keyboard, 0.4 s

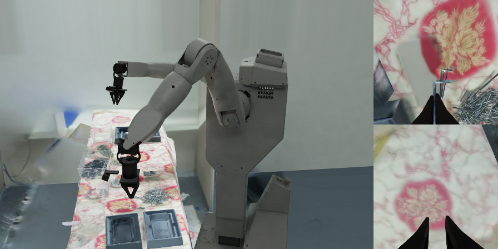R -433 739 2411, -15 97 -16, -93 -9 36, 18. L -214 800 1396, -1 100 5, 0 -5 100, 2. Base. Head 22 56. Camera 866, 0 34 94, 100 0 0

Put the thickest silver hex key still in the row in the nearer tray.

R> x1 L> d7 r13 w21 e3 l1 x2
